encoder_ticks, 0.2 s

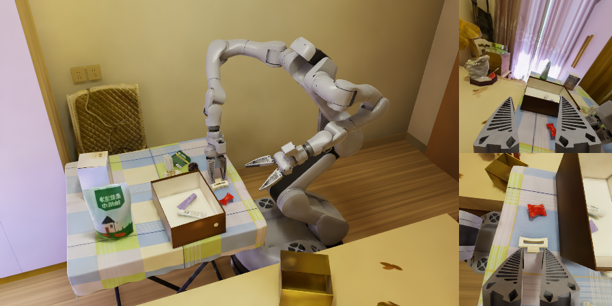R joints 46 -43 -123 -118 56 -41 18, 413 -37 48, 5 31 -95, 100 6 7, 50. L joints 126 -16 -8 -165 -16 24 -14, 345 247 237, 94 -3 -34, 8 -95 30, 119. Camera 910 1480 1286, -29 -77 -56, -94 35 0
2568,1561,648,710,2682,1583,2251,50,3478,1861,1960,166,1871,2316,1893,119

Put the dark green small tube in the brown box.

2611,1542,649,689,2682,1570,2286,52,3478,1861,1960,166,1871,2316,1893,119
